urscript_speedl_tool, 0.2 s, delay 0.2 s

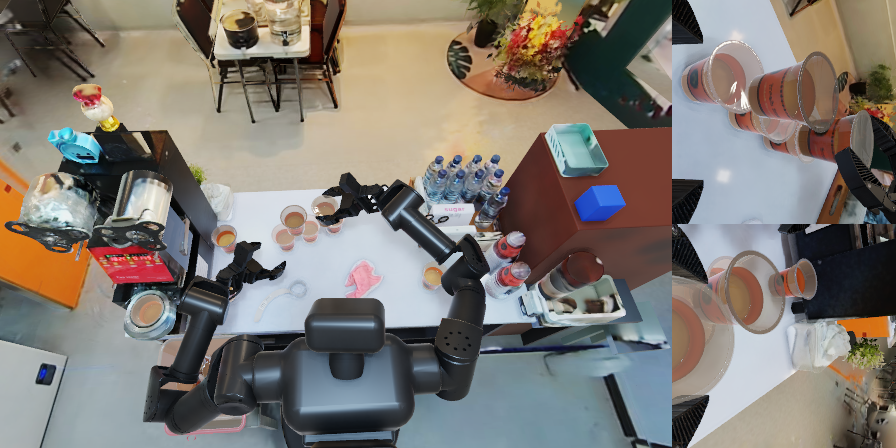R -55 1125 673, -82 54 18, 22 0 98, 91. L -213 1176 520, 51 54 67, 79 0 -61, 105. Camera 1328, 0 88 47, 100 0 0

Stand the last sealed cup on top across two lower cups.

speedl(in_tool([0.002, -0.001, 0.002, 0.00, 0.00, 0.00]), a=5) # right
rq_move(48) # right
speedl(in_tool([0.000, 0.000, 0.000, 0.00, 0.00, 0.00]), a=5) # left
rq_move(0) # left
